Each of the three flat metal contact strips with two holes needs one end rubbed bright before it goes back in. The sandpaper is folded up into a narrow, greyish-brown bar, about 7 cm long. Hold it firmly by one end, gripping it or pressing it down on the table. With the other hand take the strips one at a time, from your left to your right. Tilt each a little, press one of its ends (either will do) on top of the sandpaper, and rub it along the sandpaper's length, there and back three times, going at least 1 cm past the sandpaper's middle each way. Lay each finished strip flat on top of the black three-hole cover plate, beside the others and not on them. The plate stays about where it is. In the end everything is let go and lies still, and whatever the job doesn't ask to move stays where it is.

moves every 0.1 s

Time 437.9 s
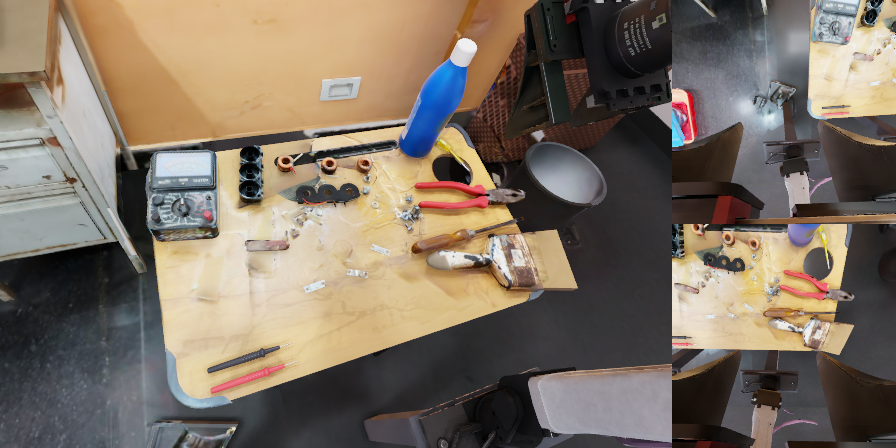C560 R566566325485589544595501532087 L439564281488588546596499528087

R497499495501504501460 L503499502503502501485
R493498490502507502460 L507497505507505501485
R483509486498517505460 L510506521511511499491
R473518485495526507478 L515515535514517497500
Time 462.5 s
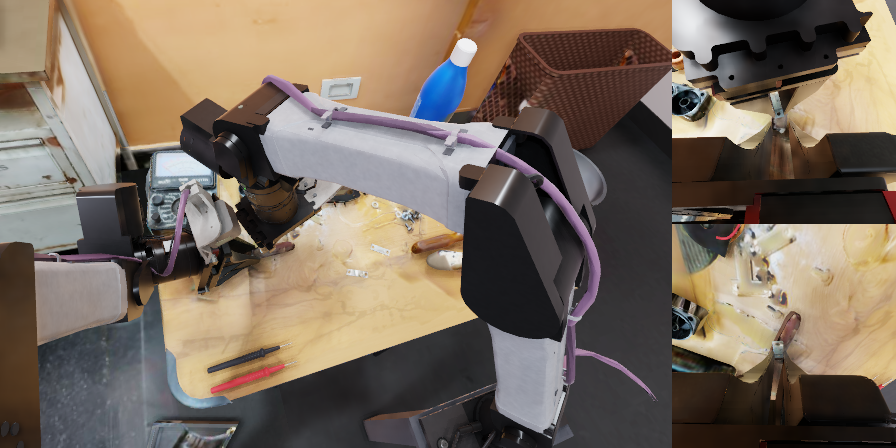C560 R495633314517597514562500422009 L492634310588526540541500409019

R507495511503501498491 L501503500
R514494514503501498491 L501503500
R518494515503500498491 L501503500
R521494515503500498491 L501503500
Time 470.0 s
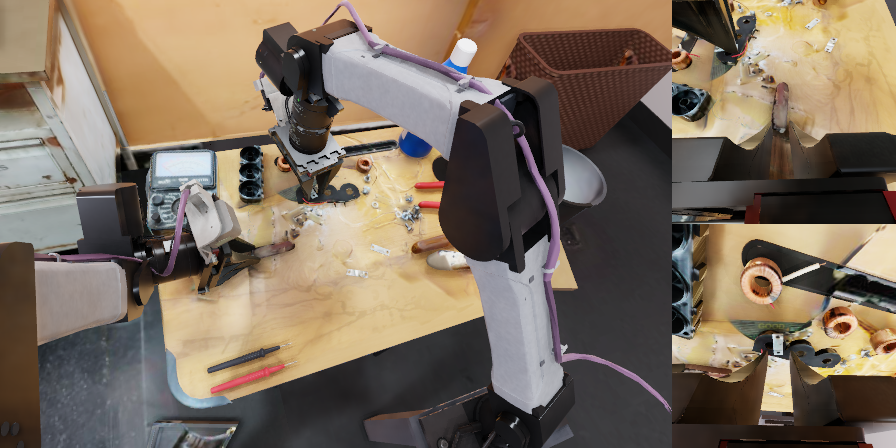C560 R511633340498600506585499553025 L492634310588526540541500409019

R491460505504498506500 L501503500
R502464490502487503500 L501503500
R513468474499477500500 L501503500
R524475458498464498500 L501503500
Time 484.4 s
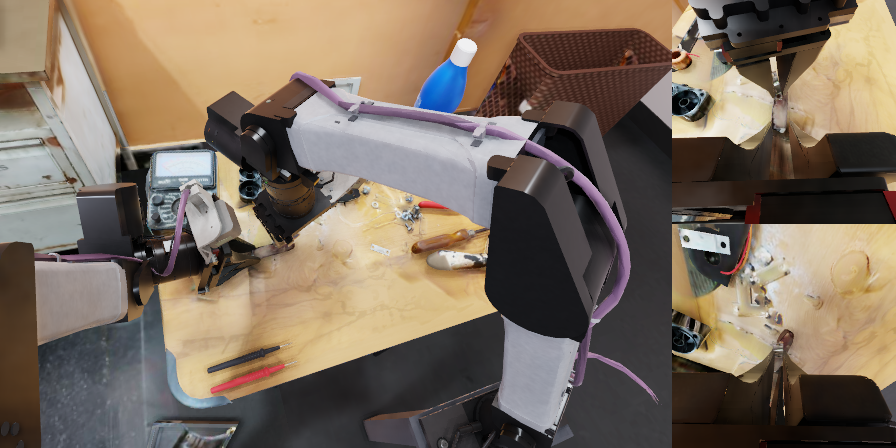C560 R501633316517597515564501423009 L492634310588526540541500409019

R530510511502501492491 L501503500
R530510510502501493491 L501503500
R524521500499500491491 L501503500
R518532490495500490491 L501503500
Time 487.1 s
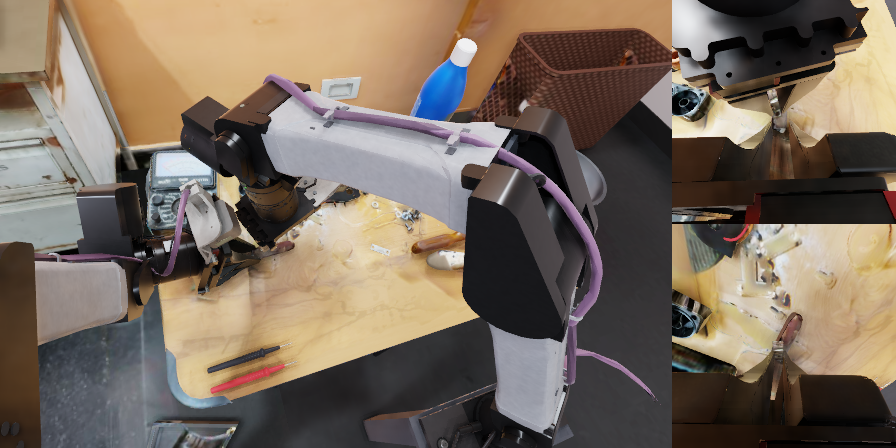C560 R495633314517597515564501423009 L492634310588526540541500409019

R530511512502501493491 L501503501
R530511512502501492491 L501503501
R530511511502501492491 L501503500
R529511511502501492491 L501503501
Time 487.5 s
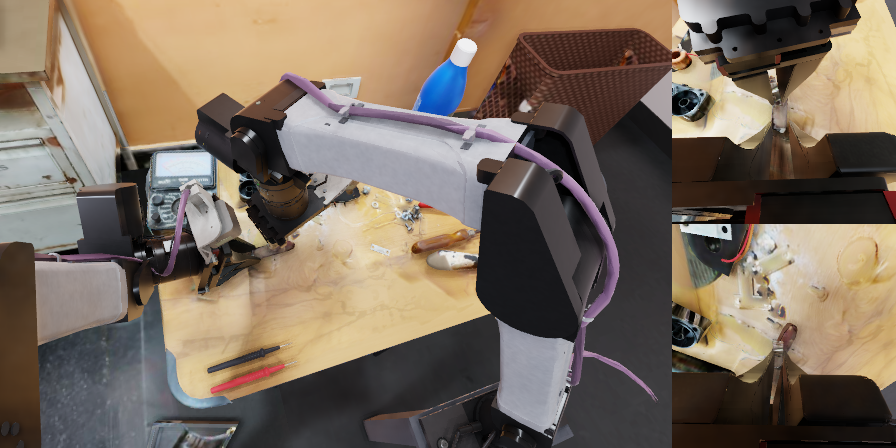C560 R499633316517597515564501423009 L492634310588526540541500409019

R530510511502501492491 L501503501
R530510511502500492491 L501503500
R530510510502500493491 L501503500
R529510510502500493491 L501503500
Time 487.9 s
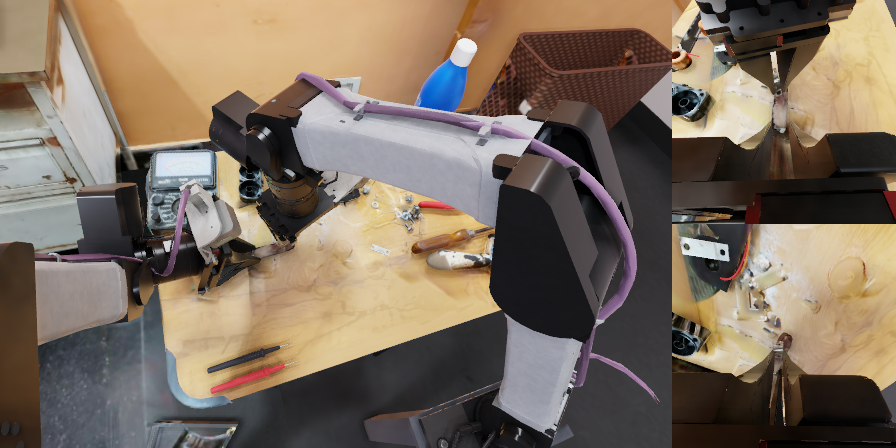C560 R502633317517597515564501423009 L492634310588526540541500409019

R530510510502500492491 L501503501
R515512501499500495491 L501503501
R502514492497500498491 L501503501
R495514489496500498491 L501503501
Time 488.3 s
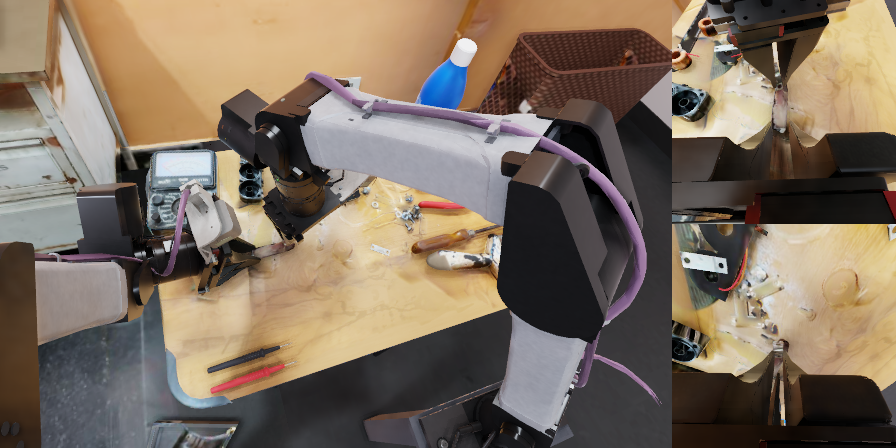C560 R504633317517597515564501423009 L492634310588526540541500409019

R490515488496501498491 L501503501
R486515487496500498491 L501503501
R484515486496501498491 L501503501
R485516487496501498491 L501503501
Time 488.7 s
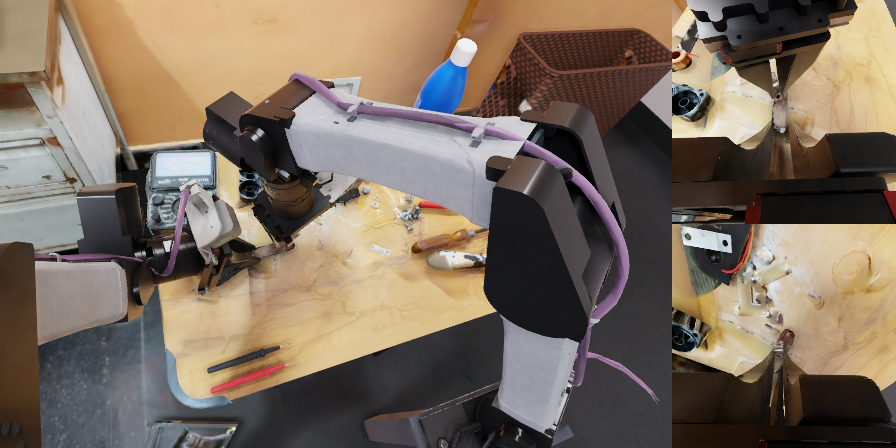C560 R500633316517597515565501424009 L492634310588526540541500409019

R486516487496502498491 L501503500
R486516487496502498491 L501503500
R486516487496502498491 L501503501
R500514497499502495491 L501503501
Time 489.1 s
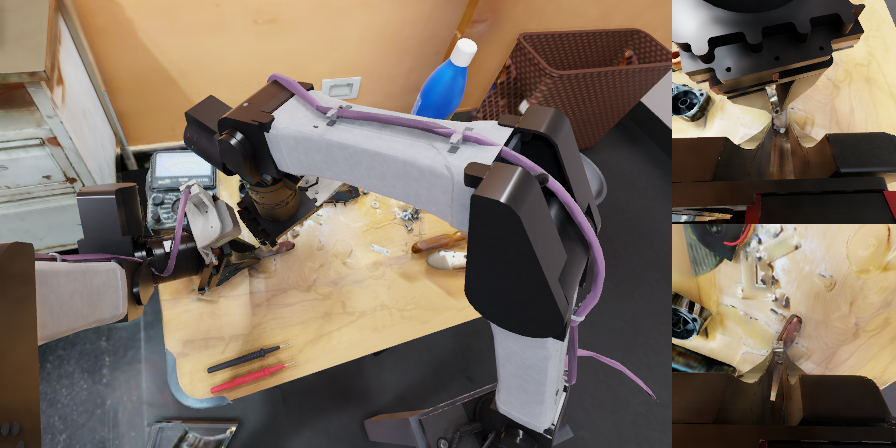C560 R495633315517598515564501423009 L492634310588526540541500409019

R514512507502502493491 L501503500
R520511510502502493491 L501503501
R524511511503501492491 L501503501
R526511511502501492491 L501503501
R530511512502501492491 L501503500
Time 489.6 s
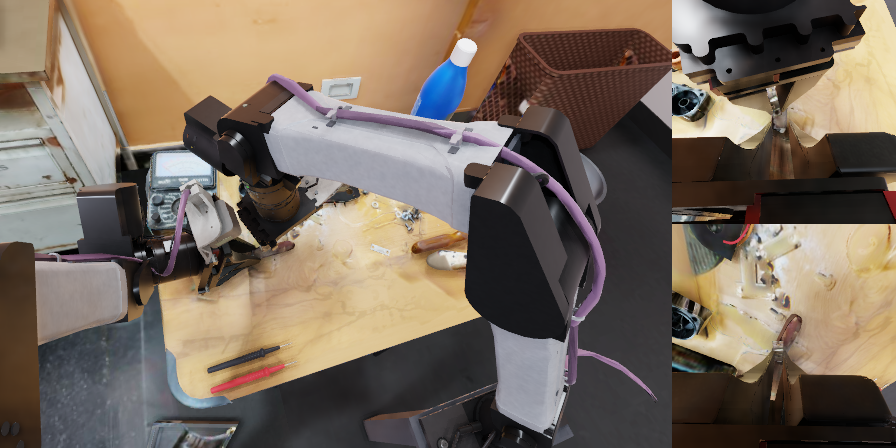C560 R496633315517598515564501423009 L492634310588526540541500409019

R531511512502501492491 L501503501
R531511512502501492491 L501503501
R529510511502500492491 L501503500
R529510511502500493491 L501503501
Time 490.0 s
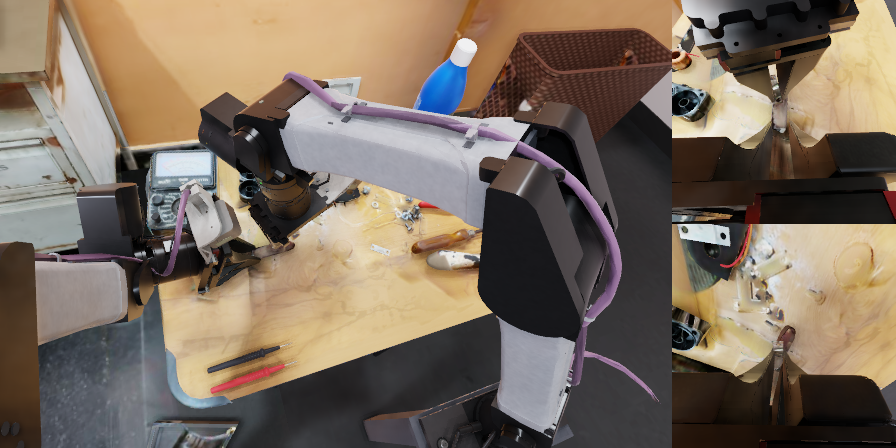C560 R499633316517597514564500423009 L492634310588526540541500409019

R530510511502500493491 L501503501
R530510511502501493491 L501503501
R530510510502501492491 L501503501
R529510510502500492491 L501503501
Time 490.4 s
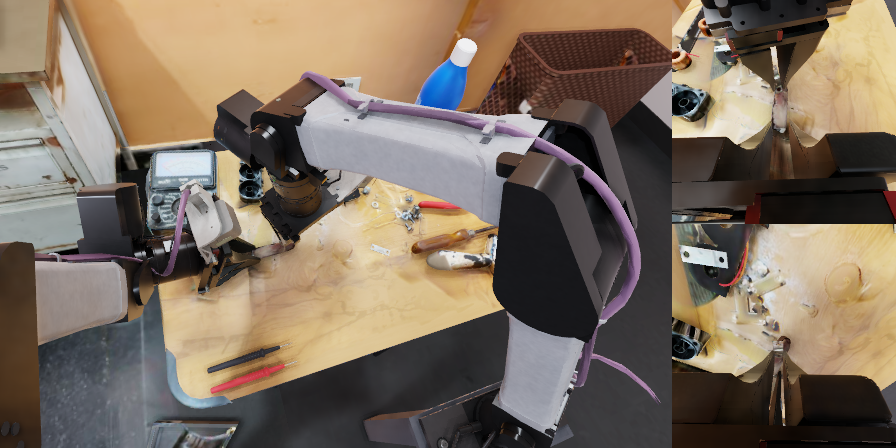C560 R503633317517597515564501423009 L492634310588526540541500409019

R523521500499500491491 L501503501
R517531490495500490491 L501503500
R516531490495500490491 L501503501
R517530491495501490491 L501503501
R518530492495501490491 L501503500
R517530492495501490491 L501503500
R517530492495500490491 L501503501
R517530492496501490491 L501503501
R516530492496501490491 L501503501
R517530492495501490491 L501503500
R517512499497500492491 L501503501
R517494507499500495491 L501503501
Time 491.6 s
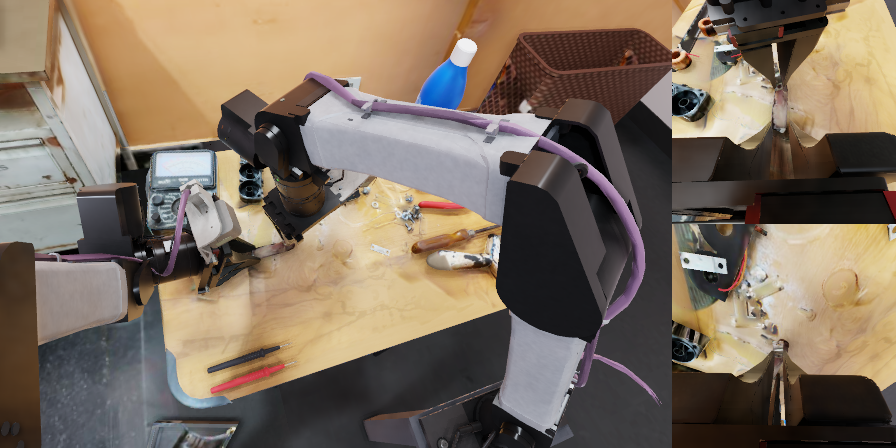C560 R505633317519597514564499423009 L492634310588526540541500409019

R520479514499498495491 L501503501
R517464525501496497491 L501503501
R513475534499477501491 L501503500
R511494536496457502491 L501503500
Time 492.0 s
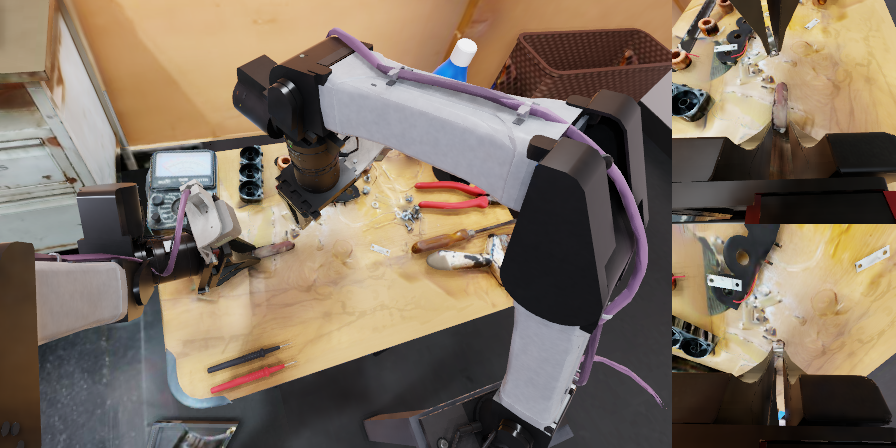C560 R509625321520597512567495426009 L492634310588526540541500409019

R517505536493442501491 L501503500
R519508535492433499491 L501503501
R521510534491429499491 L501503500
R521509534492427499491 L501503501
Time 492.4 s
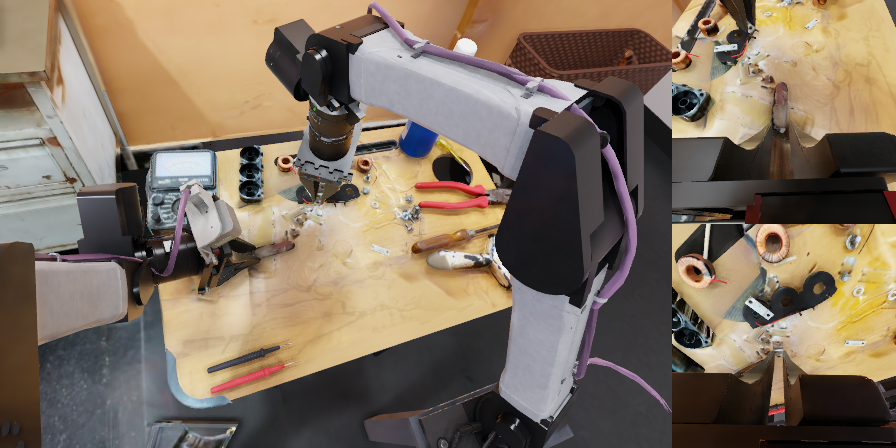C560 R513625333508598515597496475009 L492634310588526540541500409019

R519510530491427500491 L501503501
R518511526490427501491 L501503501
R513525516491445501491 L501503501
R508538508493464500491 L501503501
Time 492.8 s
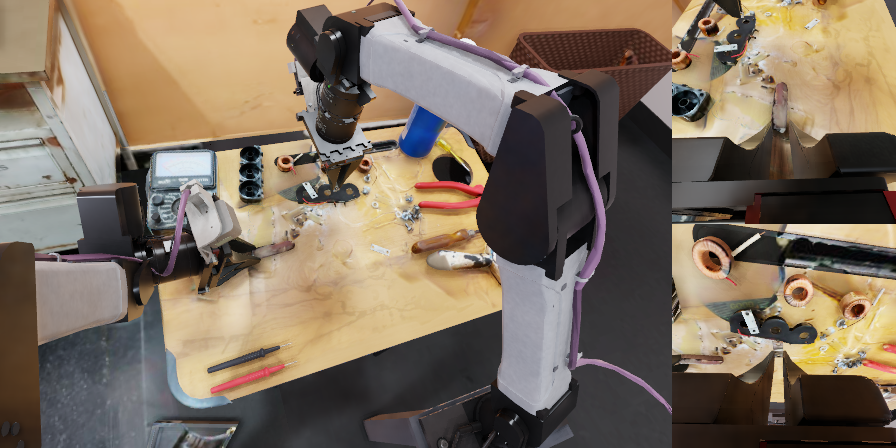C560 R519628342498600509590498544009 L492634310588526540541500409019

R502537501496480499491 L501503501
R501533493496489496491 L501503500
R502524493497495497491 L501503501
R501520495497499498491 L501503501
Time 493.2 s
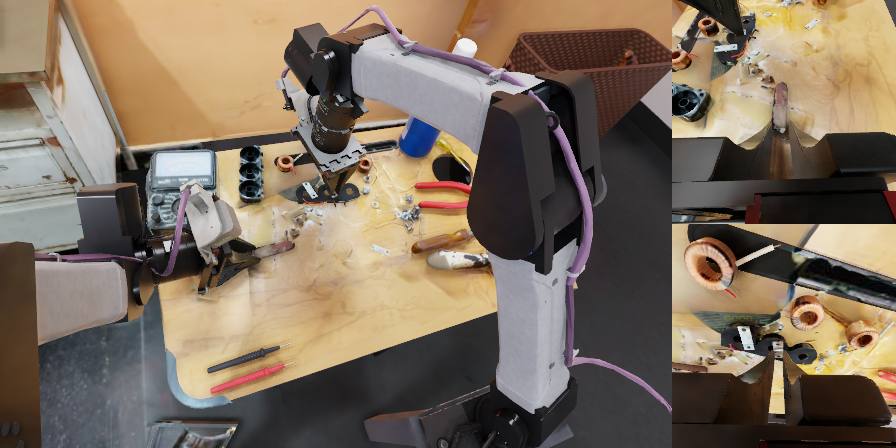C560 R519634343498600508585498553009 L492634310588526540541500409019

R501518495497499498491 L501503500
R501518495497499498491 L501503500
R501518495497499498491 L501503501
R501518495497499498491 L501503501
R501518494497499498491 L501503501
R501518494497499498491 L501503500
R502517494497499498491 L501503501
R502517494497500498491 L501503500
R502517494497499498491 L501503501
R501517494497499498491 L501503501
R499499497499499500517 L501503501
R496480500502499501517 L501503501
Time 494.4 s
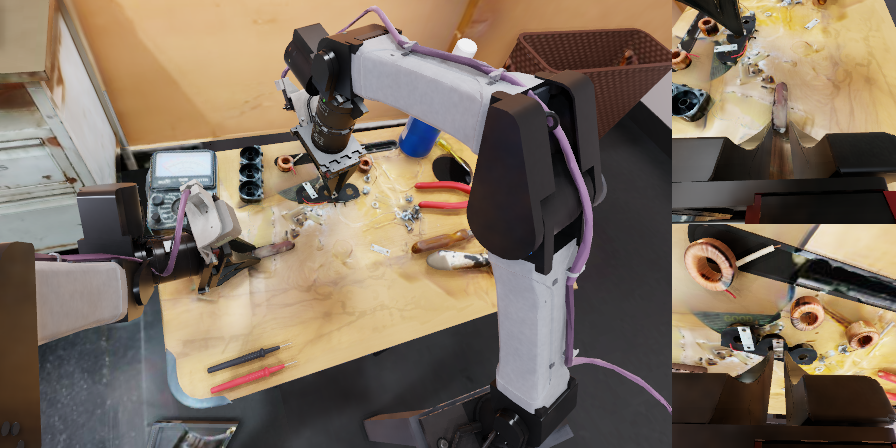C560 R519634342498600508585498553018 L492634310588526540541500409019

R496474500502499502514 L501503501
R495468502503499502500 L501503501
R511471488500489499500 L501503501
R526475473497478496500 L501503500
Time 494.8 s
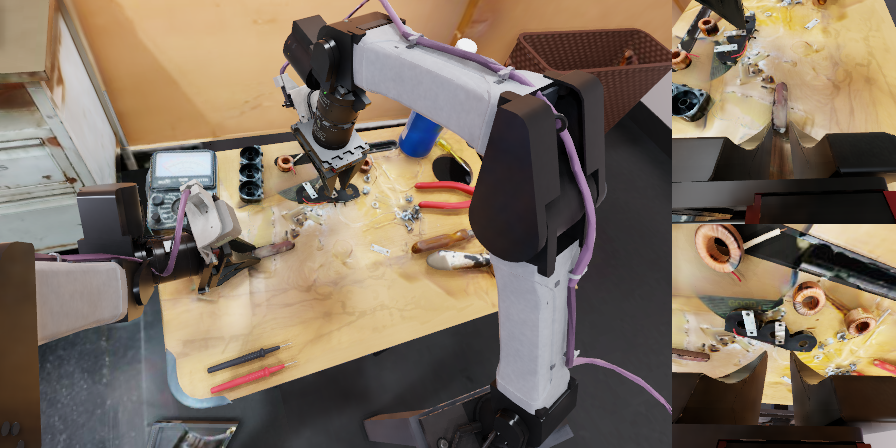C560 R521630339500600505582497557025 L492634310588526540541500409019

R542484459496465493500 L501503501
R549492455496457492500 L501503501
R548501457495454492500 L501503501
R545506462495453491500 L501503501
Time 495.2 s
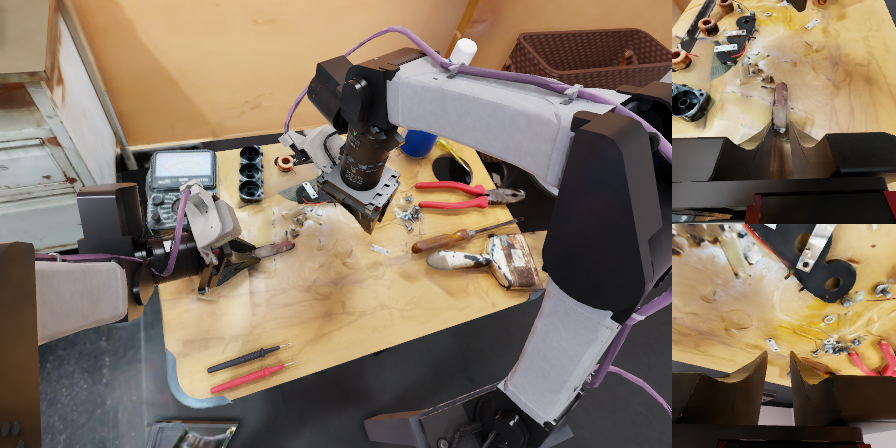C560 R536630322507600497554499584025 L492634310588526540541500409019

R530514474497467493500 L501503501
R517519485499482496500 L501503500
R507520495500492497500 L501503501
R505519496499496497500 L501503501
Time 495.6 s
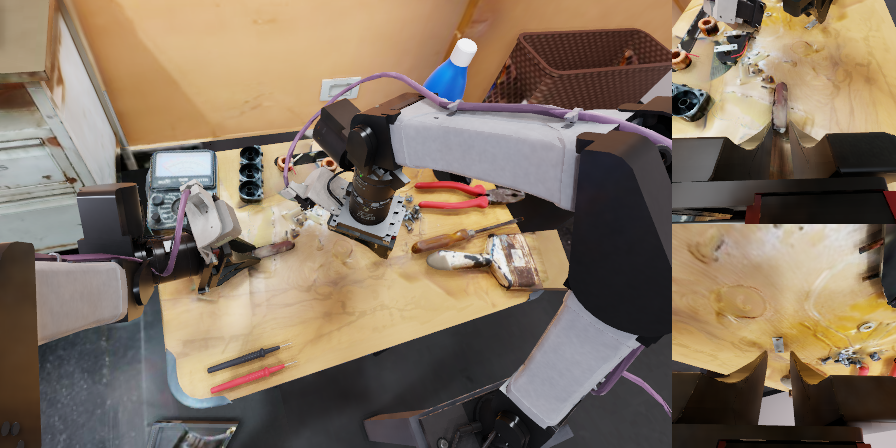C560 R540636316511599496536500593025 L492634310588526540541500409019

R503514497499498497500 L501503501
R504513496498498497500 L501503501
R505510496498499497500 L501503500
R505510496498499497500 L501503500
R505510496498499497500 L501503500
R505510496498499497500 L501503500
R505510496498499497500 L501503501
R505510496498499497500 L501503501
R505510496498499497500 L501503500
R505510495498499497500 L501503500
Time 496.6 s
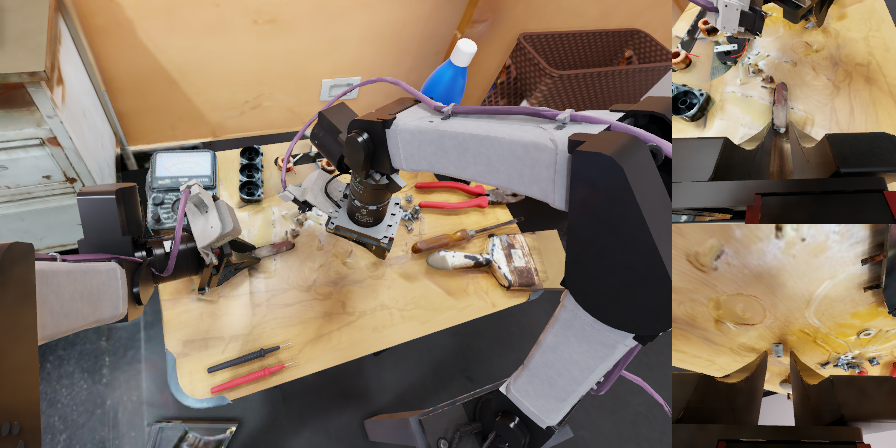C560 R540637317512599497535499594025 L492634310588526540541500409019

R505511495498499497474 L501503501
R505511496498499497474 L501503501
R506511496498500497490 L501503501
R506510496497500498492 L501503500
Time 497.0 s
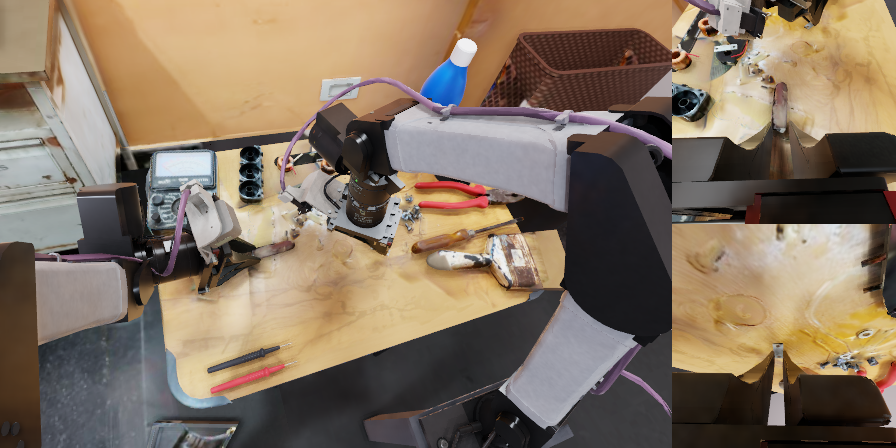C560 R540637317512599497534498594009 L492634310588526540541500409019

R502494499500500500492 L501503501
R499478502502500501492 L501503501
R493465502503506502492 L501503500
R485453505506512504492 L501503500
R475465508511531505491 L501503501
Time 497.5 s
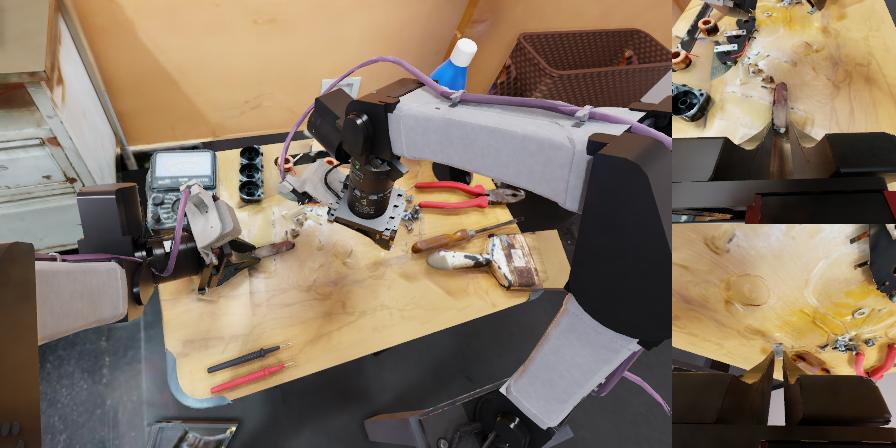C560 R539630317513599497540498592009 L492634310588526540541500409019

R471484505512548504491 L501503500
R468495503513561504491 L501503500
R464500502513567505491 L501503500
R463499502513570504491 L501503501
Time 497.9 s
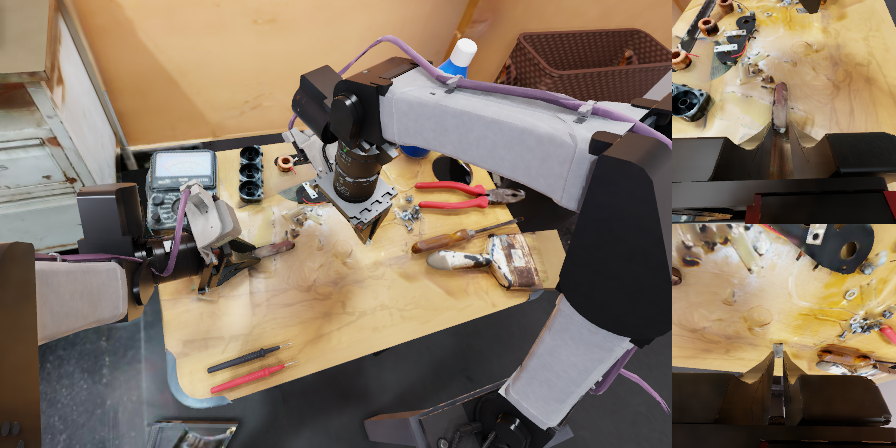C560 R529627317509600503581491558009 L492634310588526540541500409019

R463497504515572504491 L501503501
R465497504515573503491 L501503500
R467498502515573502491 L501503501
R467499504515574502491 L501503500
